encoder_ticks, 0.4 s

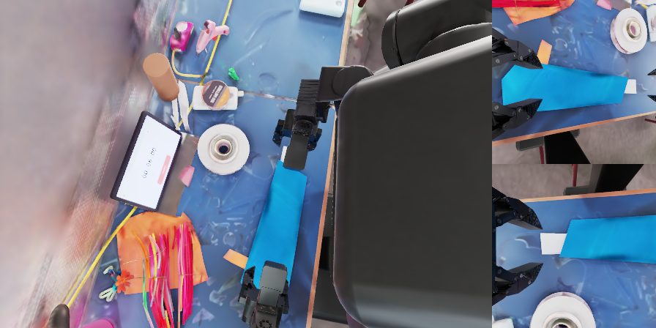R joints 44 -36 14 -132 65 35 70, 115 -258 66, 0 2 -100, 100 -5 0, 64. L joints 29 44 -32 -133 -37 36 -54, 125 98 75, -1 -43 -90, -100 3 0, 58. Camera 187 43 925, 5 -25 -97, -98 -20 0
2549,1635,2212,541,2790,2441,2848,64,2381,2549,1686,537,1624,2454,1433,58

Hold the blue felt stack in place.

2549,1638,2220,541,2797,2443,2845,63,2377,2547,1677,539,1618,2453,1432,56
